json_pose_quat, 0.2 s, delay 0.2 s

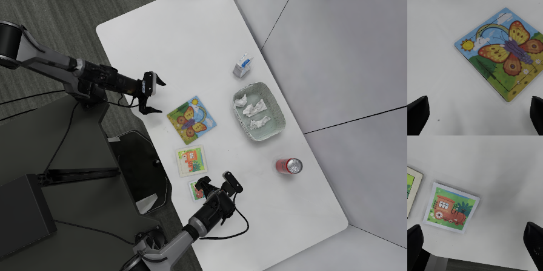R 271 -238 111, -1 -1 -100, 28 -96 1, 99. L 233 172 92, 55 -33 -77, -51 -86 0, 98. Camera 275 -124 1032, 5 10 -99, 91 -40 1
{"right": {"position": [0.271, -0.238, 0.111], "rotation": [0.006, 0.990, 0.144, -0.008], "gripper": 0.099}, "left": {"position": [0.233, 0.172, 0.092], "rotation": [0.091, 0.907, -0.248, 0.328], "gripper": 0.098}}

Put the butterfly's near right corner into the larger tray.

{"right": {"position": [0.268, -0.255, 0.112], "rotation": [0.004, 0.994, 0.104, -0.012], "gripper": 0.100}, "left": {"position": [0.255, 0.211, 0.115], "rotation": [0.041, 0.961, -0.181, 0.203], "gripper": 0.100}}
